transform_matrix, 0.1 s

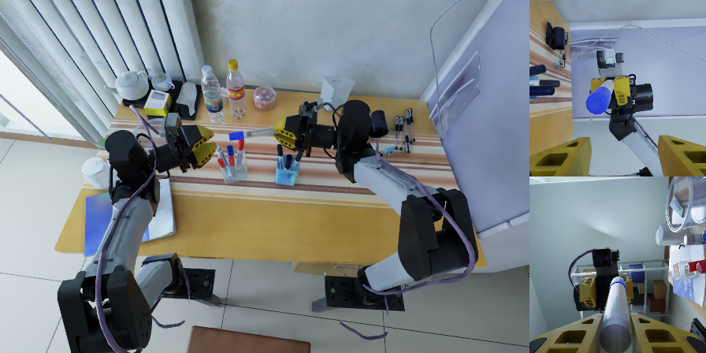R 335 -1 269, 12 99 -4, -4 -3 -100, 16. L 282 158 288, 48 -88 0, 0 0 100, 43. Camera -91 18 826, 47 1 -88, 5 -100 1
right matrix: 0.991 -0.045 0.124 0.335 -0.126 -0.033 0.992 -0.001 -0.040 -0.998 -0.038 0.269; gripper: 0.016
left matrix: 0.876 0.000 0.483 0.282 0.483 0.005 -0.876 0.158 -0.003 1.000 0.004 0.288; gripper: 0.043

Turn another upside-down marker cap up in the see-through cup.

right matrix: 0.992 -0.005 0.123 0.332 -0.123 0.007 0.992 -0.005 -0.006 -1.000 0.006 0.287; gripper: 0.011
left matrix: 0.863 0.008 0.505 0.287 0.505 0.005 -0.863 0.160 -0.010 1.000 0.000 0.283; gripper: 0.044
